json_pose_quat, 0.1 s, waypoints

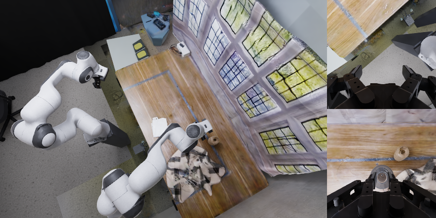R 671 -152 306, 35 0 -94, -1 -100 0, 24. L 206 494 305, -3 -3 -100, -66 -75 4, 85. Camera 362 -204 1478, 13 25 -96, 89 -46 0
{"right": {"position": [0.671, -0.152, 0.306], "rotation": [0.001, -0.984, 0.003, -0.179], "gripper": 0.024}, "left": {"position": [0.206, 0.494, 0.305], "rotation": [0.018, 0.937, -0.350, -0.008], "gripper": 0.085}}

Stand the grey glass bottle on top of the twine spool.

{"right": {"position": [0.694, -0.172, 0.310], "rotation": [0.000, -0.985, -0.003, -0.174], "gripper": 0.025}, "left": {"position": [0.207, 0.494, 0.305], "rotation": [0.019, 0.937, -0.348, -0.007]}}
